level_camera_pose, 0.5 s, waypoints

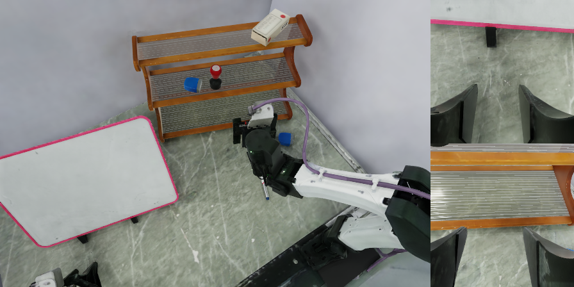R 104 620 357, -9 22 97, 99 -5 11, 66. L -358 720 -46, -27 42 86, 93 -10 35, 45. Camera 767, 0 91 42, 100 0 0
R526655339491522597599495511066 L410680239473542586593490535045

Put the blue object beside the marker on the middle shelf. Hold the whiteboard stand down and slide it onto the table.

R557675328513522597599500487066 L408677242477531592597500524044
